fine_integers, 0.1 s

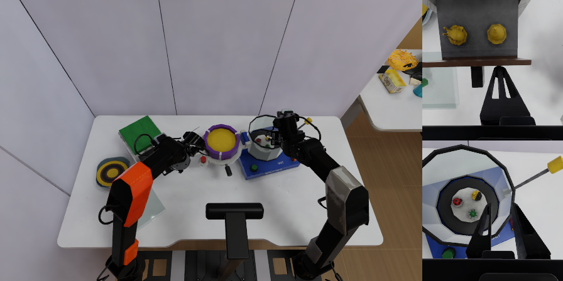R 424 -247 191, 73 -19 -66, -9 -98 18, 25. L 331 183 128, 40 29 -87, 58 -81 0, 0. Camera -81 49 943, 53 -2 -85, -1 -100 2
42418,-24732,19094,26908,-218,11904,2469,33113,18269,12762,-27527,-8809,-7284,0

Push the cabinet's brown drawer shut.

40234,-22660,19068,25722,1903,12344,3024,35396,20176,12803,-27525,-9062,-7374,0
